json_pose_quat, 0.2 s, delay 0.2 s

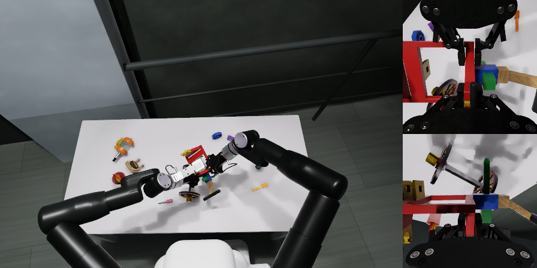R 427 -51 207, -15 55 -82, -91 -41 -10, 13. L 406 -5 205, 36 -58 -74, -91 -40 -12, 12. Camera 50 -2 1277, 46 -3 -89, -6 -100 0
{"right": {"position": [0.427, -0.051, 0.207], "rotation": [0.201, -0.810, 0.505, 0.220], "gripper": 0.013}, "left": {"position": [0.406, -0.005, 0.205], "rotation": [0.147, 0.769, -0.525, 0.332], "gripper": 0.012}}

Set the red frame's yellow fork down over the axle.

{"right": {"position": [0.428, -0.054, 0.210], "rotation": [0.200, -0.810, 0.505, 0.220], "gripper": 0.027}, "left": {"position": [0.406, -0.004, 0.204], "rotation": [0.148, 0.769, -0.525, 0.333], "gripper": 0.000}}
